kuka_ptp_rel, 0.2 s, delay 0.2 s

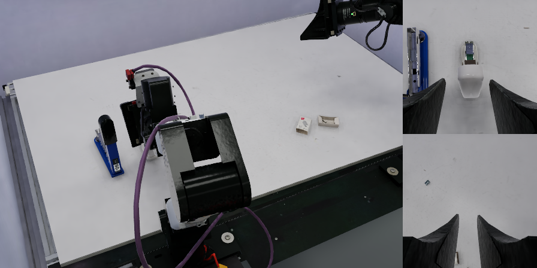R joints 4 70 49 -4 -32 3, 354 -188 213, 72 59 -36, 52 -81 -27, 25. L joints -8 59 19 11 -6 -4, 307 278 92, 88 -2 -47, -3 -100 0, 57. Camera -425 479 755, 67 -31 -67, -42 -91 0

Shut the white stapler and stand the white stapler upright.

R: GRIP(25.6)
L: PTP_REL {A1 0.04, A2 -0.01, A3 -0.14, A4 0.12, A5 0.17, A6 -0.11}
L: GRIP(57.7)
